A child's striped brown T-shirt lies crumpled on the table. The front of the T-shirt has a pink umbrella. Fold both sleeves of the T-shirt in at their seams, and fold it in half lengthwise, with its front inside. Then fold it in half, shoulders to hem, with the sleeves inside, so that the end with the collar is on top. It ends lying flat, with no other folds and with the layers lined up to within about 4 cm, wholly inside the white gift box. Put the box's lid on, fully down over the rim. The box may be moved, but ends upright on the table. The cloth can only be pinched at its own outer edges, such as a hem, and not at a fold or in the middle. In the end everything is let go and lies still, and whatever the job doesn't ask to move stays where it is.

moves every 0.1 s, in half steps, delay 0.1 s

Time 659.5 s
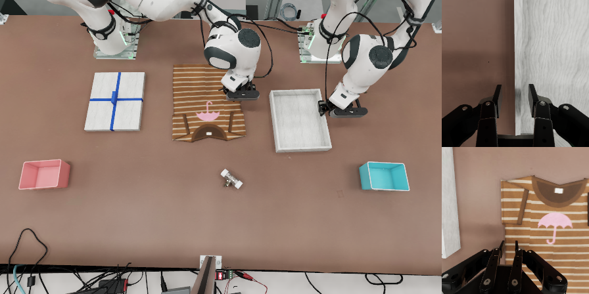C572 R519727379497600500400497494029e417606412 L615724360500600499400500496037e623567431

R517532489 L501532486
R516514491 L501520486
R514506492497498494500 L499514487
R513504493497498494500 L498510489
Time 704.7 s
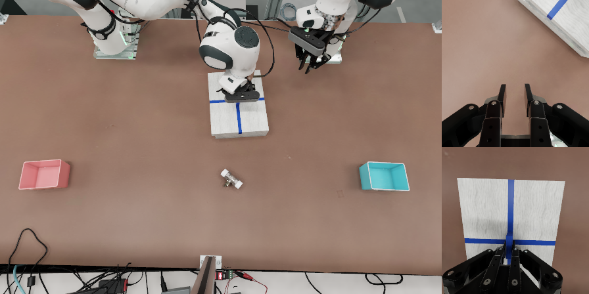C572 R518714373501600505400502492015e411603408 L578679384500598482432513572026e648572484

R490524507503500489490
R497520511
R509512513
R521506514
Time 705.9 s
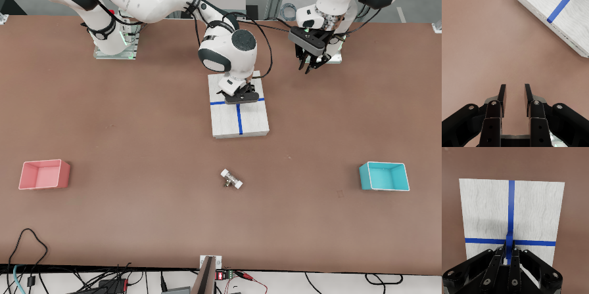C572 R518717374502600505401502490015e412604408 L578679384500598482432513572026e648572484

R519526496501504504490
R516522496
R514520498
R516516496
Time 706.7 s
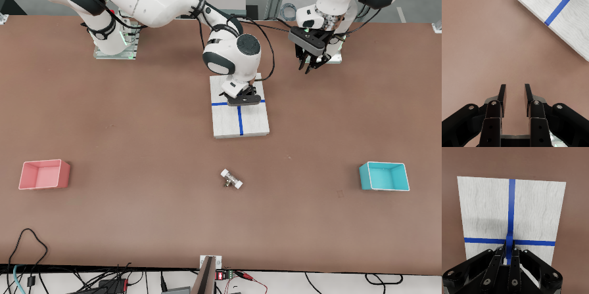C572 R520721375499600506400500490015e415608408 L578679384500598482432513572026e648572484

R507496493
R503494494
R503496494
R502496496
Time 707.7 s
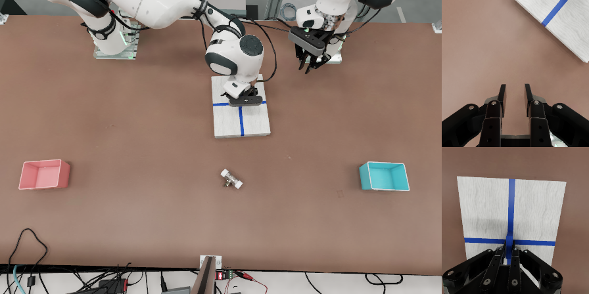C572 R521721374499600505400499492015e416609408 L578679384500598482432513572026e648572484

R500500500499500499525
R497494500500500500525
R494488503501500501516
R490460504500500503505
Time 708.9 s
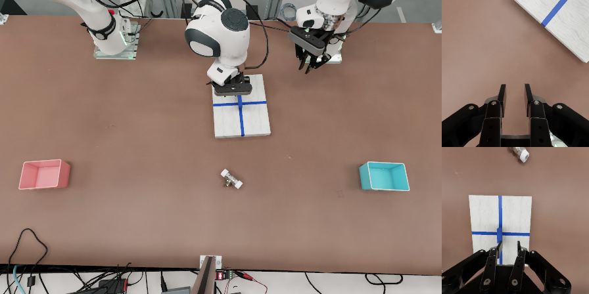C572 R507698370501600502400501494040e403590413 L578679384500598482432513572026e648572484

R412476538507494502500
R445492535508494500500
R468500533508494500500
R483504529510496499500
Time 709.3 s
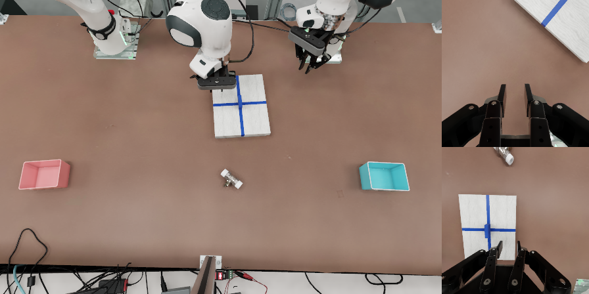C572 R495693371499600501400499494040e395582418 L578679384500598482432513572026e648572484

R489504526509496498500
R489504524510496496500
R489502524509496498500
R489500518507496499500
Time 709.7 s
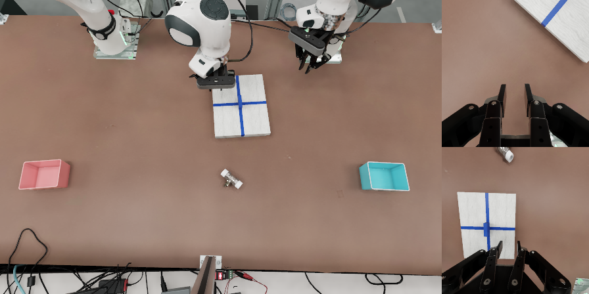C572 R495693373499600503400499493040e394581419 L578679384500598482432513572026e648572484

R491498511
R495496507
R497496503
hold
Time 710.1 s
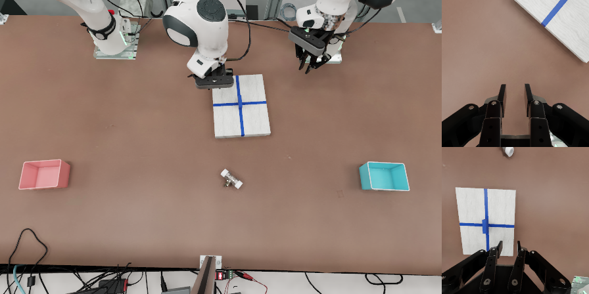C572 R493693375499600505400500491040e393580419 L578679384500598482432513572026e648572484

hold
hold
hold
hold
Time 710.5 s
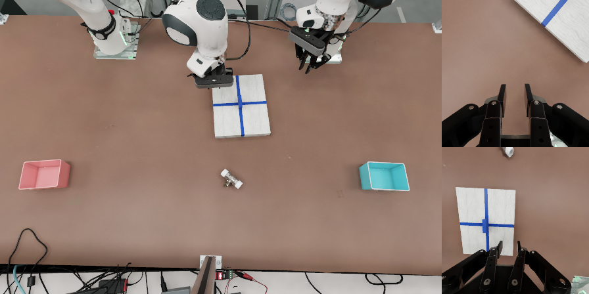C572 R493693375499600505400500491040e393580420 L578679384500598482432513572026e648572484

hold
hold
hold
hold
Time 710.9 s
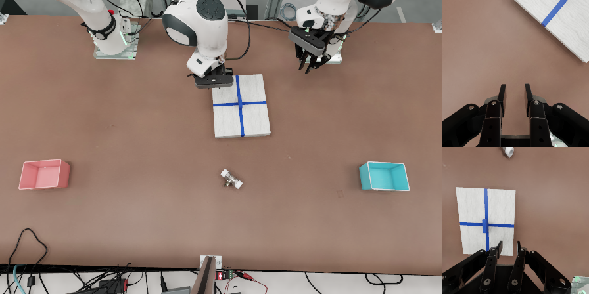C572 R493693375499600505400500491040e393580420 L578679384500598482432513572026e648572484

hold
hold
hold
hold
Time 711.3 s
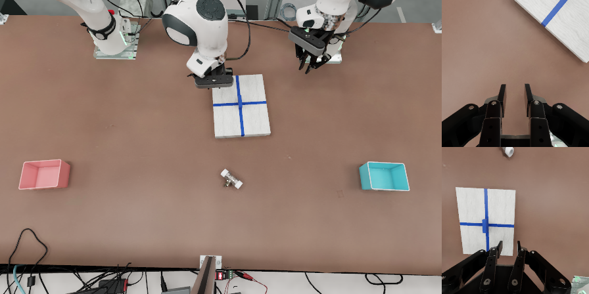C572 R493693375499600505400500491040e393580420 L578679384500598482432513572026e648572484

hold
hold
hold
hold
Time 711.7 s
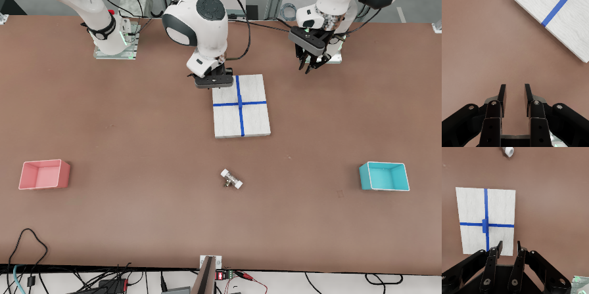C572 R493693375499600505400500491040e393580420 L578679384500598482432513572026e648572484

done
